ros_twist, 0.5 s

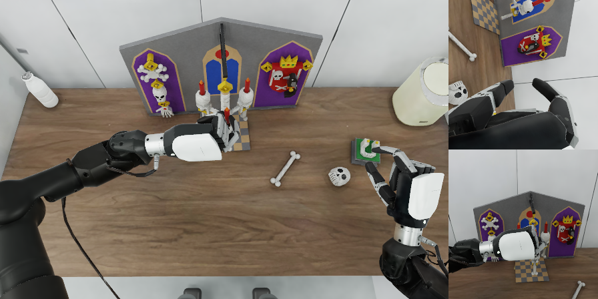R 396 -321 248, 83 42 -37, 44 -11 89, 26, tips -9 131 178, -6 178 172, -12 129 110, -34 125 105, -51 127 109. L 495 -7 265, 86 -44 -26, -45 -89 -1, 8, tips 49 143 167, 46 172 161, 41 131 105, 62 128 97, 78 128 96. Camera 149 0 849, 41 0 -91, -1 -100 0

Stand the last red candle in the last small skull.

right_twist: {linear: {x: 0.000, y: 0.000, z: 0.000}, angular: {x: 0.00, y: 0.00, z: 0.00}}
right_gripper: {position: 0.032}
right_thumb: {thumb_x: 0.000, thumb_y: 0.000, thumb_z: 0.000}
right_index: {index_x: 0.000, index_y: 0.000, index_z: 0.000}
right_middle: {middle_x: 0.000, middle_y: 0.000, middle_z: 0.000}
right_ring: {ring_x: 0.000, ring_y: 0.000, ring_z: 0.000}
right_little: {little_x: 0.000, little_y: 0.000, little_z: 0.000}
left_twist: {linear: {x: 0.000, y: 0.000, z: -0.001}, angular: {x: 0.00, y: 0.00, z: 0.00}}
left_gripper: {position: 0.000}
left_thumb: {thumb_x: 0.000, thumb_y: 0.000, thumb_z: 0.000}
left_index: {index_x: 0.000, index_y: 0.000, index_z: 0.000}
left_middle: {middle_x: 0.000, middle_y: 0.000, middle_z: 0.000}
left_ring: {ring_x: 0.000, ring_y: 0.000, ring_z: 0.000}
left_little: {little_x: 0.000, little_y: 0.000, little_z: 0.000}
